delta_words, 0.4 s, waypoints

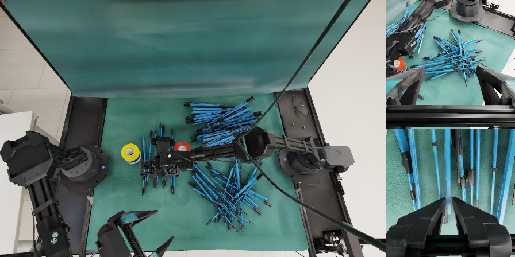R -147 949 239, -24 97 0, 97 24 2, 4. L -78 615 25, 74 43 51, 58 -1 -82, 70. Camera 980, 0 90 43, 100 0 0

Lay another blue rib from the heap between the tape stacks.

R left 2 up 3 near 1 tipleft 1 close 4 L right 0 tipaway 0 open 1
